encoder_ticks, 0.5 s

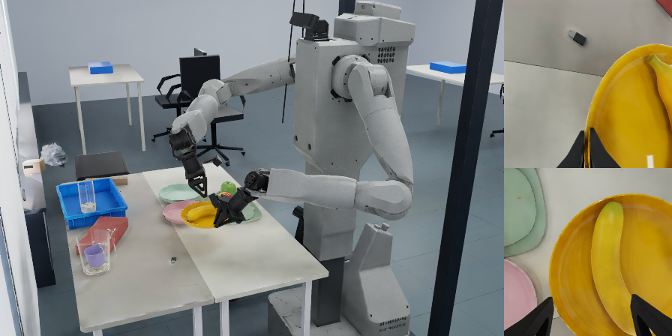R joints -74 -19 91 76 -5 22 88, 555 55 190, -35 8 -93, 22 98 0, 63. L joints 4 44 -26 -112 95 32 -44, 549 197 122, 59 -28 -75, 7 -91 40, 4. Camera 985 1688 892, -33 -88 -34, -94 35 0
1207,1828,3080,2908,1996,2302,3045,63,2097,2551,1754,774,3133,2411,1547,4

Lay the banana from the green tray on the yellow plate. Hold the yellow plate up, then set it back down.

1169,1798,3096,2910,1963,2324,3058,66,2097,2551,1754,774,3133,2411,1547,0
